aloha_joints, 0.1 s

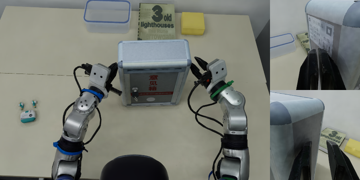R joints -45 -43 -2 15 33 24 35, 448 -178 233, 84 53 -6, 54 -84 8, 18. L joints -47 22 -5 -9 -26 46 -6, 437 65 226, 89 -46 -9, -46 -88 -7, 0. Camera 2 3 870, 48 0 -88, 0 -100 0
[-0.827, 0.391, -0.084, -0.158, -0.458, 0.811, -0.113, 0.00, -0.794, -0.750, -0.042, 0.261, 0.573, 0.412, 0.604, 0.22]

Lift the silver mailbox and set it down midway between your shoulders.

[-0.823, 0.397, -0.082, -0.164, -0.468, 0.806, -0.146, 0.00, -0.804, -0.740, -0.033, 0.271, 0.575, 0.402, 0.638, 0.27]
